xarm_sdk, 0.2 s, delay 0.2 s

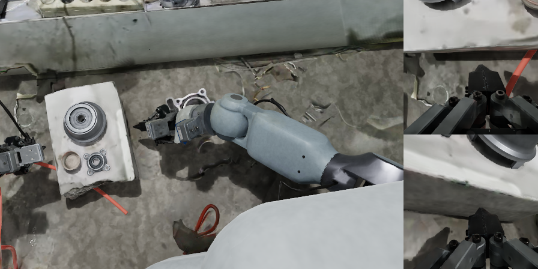R 422 193 89, 22 78 -58, 89 9 45, 0. L 401 433 94, 35 -31 -88, -94 -7 -35, 0. Camera 96 70 1184, 25 -4 -97, -15 -99 0
right.set_servo_cartesian([421.8, 192.5, 89.4, 142.1, -42.3, 123.2])
right.set_gripper_position(0)
left.set_servo_cartesian([401.5, 432.9, 93.9, -158.5, -18.3, -92.8])
left.set_gripper_position(0)

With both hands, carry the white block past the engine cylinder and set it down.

right.set_servo_cartesian([426.2, 202.8, 81.2, 142.2, -42.3, 122.9])
left.set_servo_cartesian([409.0, 422.5, 85.4, -158.5, -18.2, -92.8])
